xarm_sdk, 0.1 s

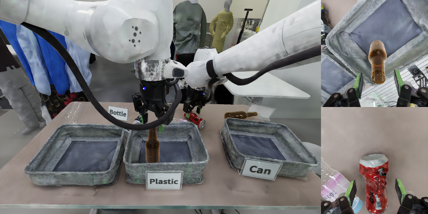R 639 -191 46, -1 0 -100, 54 -84 -1, 76. L 377 21 196, -1 1 -100, -56 -83 0, 61. Camera 39 7 494, 83 -2 -56, -1 -100 3
right.set_servo_cartesian([639.1, -191.1, 45.6, -179.7, 0.4, 32.7])
right.set_gripper_position(741)
left.set_servo_cartesian([376.6, 20.7, 196.4, -180.0, 0.6, -34.2])
left.set_gripper_position(600)

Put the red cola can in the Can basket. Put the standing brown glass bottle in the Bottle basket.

right.set_servo_cartesian([639.2, -191.1, 33.7, -179.6, 0.4, 32.9])
right.set_gripper_position(740)
left.set_servo_cartesian([376.9, 20.8, 186.4, -180.1, 0.6, -34.3])
left.set_gripper_position(603)
